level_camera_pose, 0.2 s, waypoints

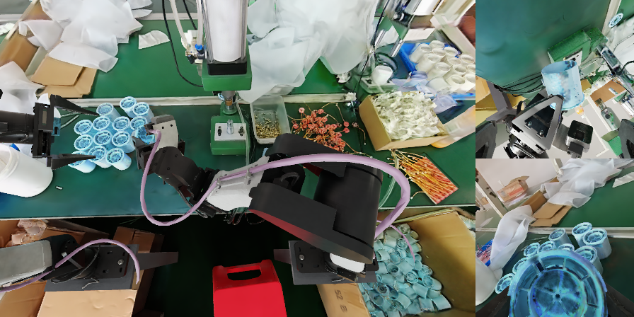R -226 434 255, -69 13 71, 68 44 58, 52. L -326 383 231, 71 66 26, 13 -48 87, 90. Camera 604, 1 91 42, 100 -1 0
R444608314431513571568544558052 L419596308571566526513452587090

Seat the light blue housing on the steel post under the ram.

R444607312431506573565549558041 L421596307576558529500455589090
